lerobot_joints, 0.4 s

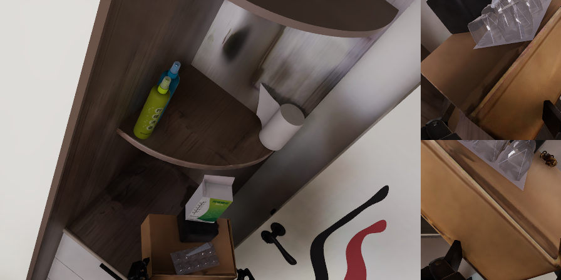R joints -149 -92 -157 15 144 -86, 237 -466 160, 87 11 -48, 39 -75 54, 88. L joints -145 -116 -141 54 107 25, 268 -258 166, 74 -56 -37, -67 -55 -50, 88. Camera -125 197 1415, 51 -44 -74, -22 -90 38
{"right_j1.pos": -149.1, "right_j2.pos": -92.0, "right_j3.pos": -157.3, "right_j4.pos": 15.3, "right_j5.pos": 143.6, "right_j6.pos": -86.4, "right_grip.pos": 100, "left_j1.pos": -145.2, "left_j2.pos": -116.1, "left_j3.pos": -140.7, "left_j4.pos": 53.8, "left_j5.pos": 107.1, "left_j6.pos": 24.8, "left_grip.pos": 100}

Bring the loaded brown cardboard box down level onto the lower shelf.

{"right_j1.pos": -149.3, "right_j2.pos": -102.1, "right_j3.pos": -157.6, "right_j4.pos": 25.8, "right_j5.pos": 144.1, "right_j6.pos": -86.3, "right_grip.pos": 100, "left_j1.pos": -145.4, "left_j2.pos": -121.8, "left_j3.pos": -139.1, "left_j4.pos": 58.1, "left_j5.pos": 106.5, "left_j6.pos": 25.0, "left_grip.pos": 100}
